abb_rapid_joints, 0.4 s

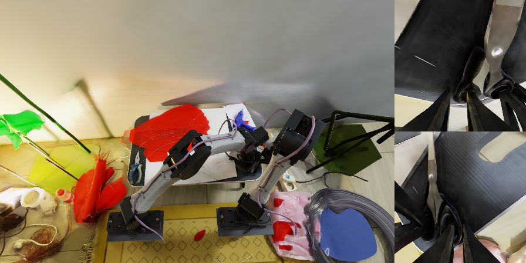R joints -40 120 67 -60 -25 -89, 244 -320 17, 0 56 -83, 69 -60 -40, 9. L joints -62 143 113 -48 17 -111, 202 -277 15, -16 -32 -93, 73 -67 11, 18. Camera -180 -35 902, 56 -1 -83, -4 -100 -2
T_ROB_R: MoveAbsJ [-39.9,119.6,66.8,-60.2,-25.3,-89.0], vmax, fine, tool0;
T_ROB_R: g_MoveTo 8.9;
T_ROB_L: MoveAbsJ [-62.2,142.9,113.0,-47.6,16.9,-110.5], vmax, fine, tool0;
T_ROB_L: g_MoveTo 18.0;

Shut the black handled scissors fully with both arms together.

T_ROB_R: MoveAbsJ [-40.3,118.5,68.2,-62.2,-25.1,-87.9], vmax, fine, tool0;
T_ROB_R: g_MoveTo 23.9;
T_ROB_L: MoveAbsJ [-62.7,136.6,110.8,-50.0,15.7,-110.8], vmax, fine, tool0;
T_ROB_L: g_MoveTo 16.9;
